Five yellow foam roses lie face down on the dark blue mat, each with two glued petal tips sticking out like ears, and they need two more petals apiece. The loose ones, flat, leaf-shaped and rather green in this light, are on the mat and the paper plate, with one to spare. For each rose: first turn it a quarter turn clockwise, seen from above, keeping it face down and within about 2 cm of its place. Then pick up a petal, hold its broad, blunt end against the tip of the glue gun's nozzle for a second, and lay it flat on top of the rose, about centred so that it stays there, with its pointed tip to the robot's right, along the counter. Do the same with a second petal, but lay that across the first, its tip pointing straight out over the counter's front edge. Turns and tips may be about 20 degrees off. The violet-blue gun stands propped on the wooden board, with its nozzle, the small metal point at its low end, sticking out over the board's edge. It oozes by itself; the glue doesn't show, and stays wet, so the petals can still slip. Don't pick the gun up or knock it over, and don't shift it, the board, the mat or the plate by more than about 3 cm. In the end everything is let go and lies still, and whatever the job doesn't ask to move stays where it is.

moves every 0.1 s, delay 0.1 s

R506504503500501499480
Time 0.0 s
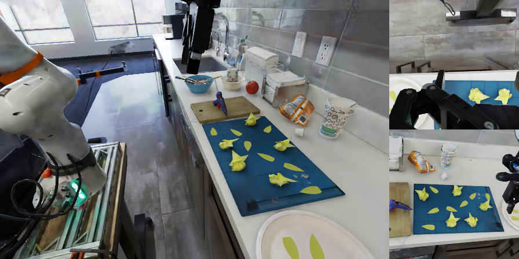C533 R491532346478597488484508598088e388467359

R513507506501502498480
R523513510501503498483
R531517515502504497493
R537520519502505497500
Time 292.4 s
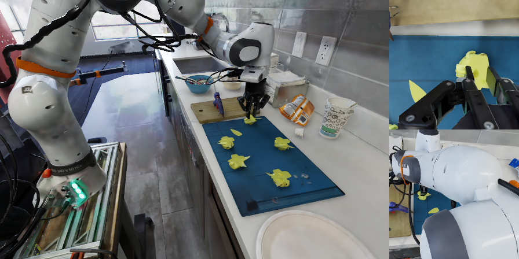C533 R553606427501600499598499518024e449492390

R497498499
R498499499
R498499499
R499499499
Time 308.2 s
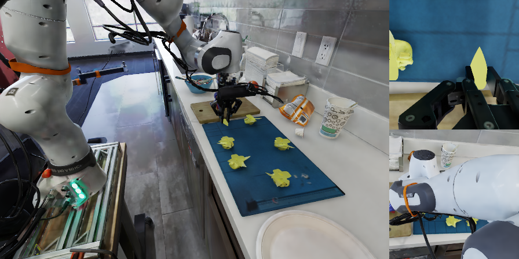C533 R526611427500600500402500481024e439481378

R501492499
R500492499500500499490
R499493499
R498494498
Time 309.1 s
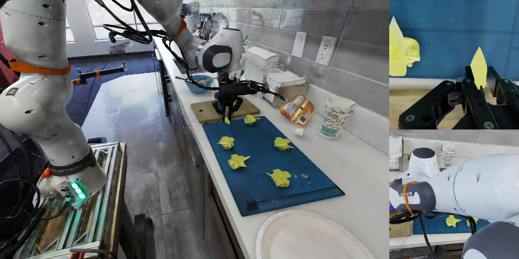C533 R528609428502600501402502481024e439480378

R496498497
R496499497
R496500498
R497500498
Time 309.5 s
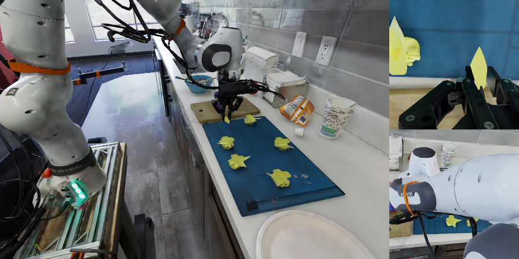C533 R527608428502600501402502480024e438480378

R498501499
hold
hold
hold
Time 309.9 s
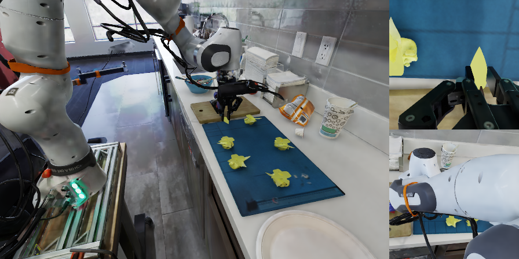C533 R527609427502600501402502480024e438480378

hold
hold
hold
hold
hold
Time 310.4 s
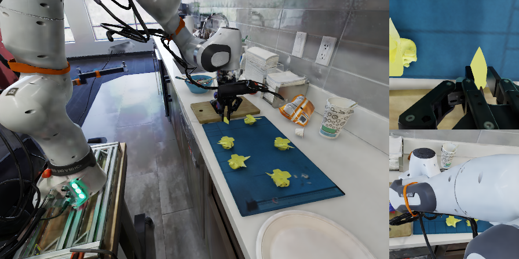C533 R526609427502600500402502481024e438480378

hold
hold
hold
hold
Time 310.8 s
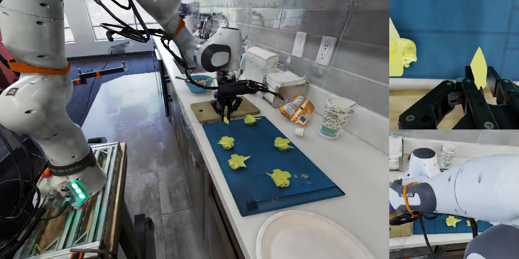C533 R526609427502600500402502481024e438480378

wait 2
R503502501
R506504501
R505506497500500501490
R505507494
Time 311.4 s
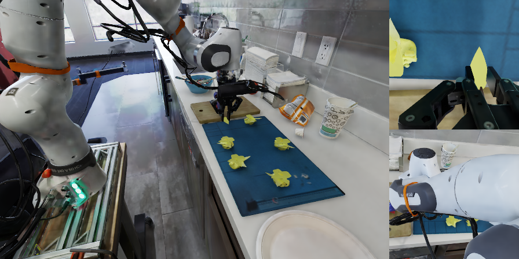C533 R526609427502600500402502481024e438480378

R506506490
R508505488
R507495488
R506486490500498502490
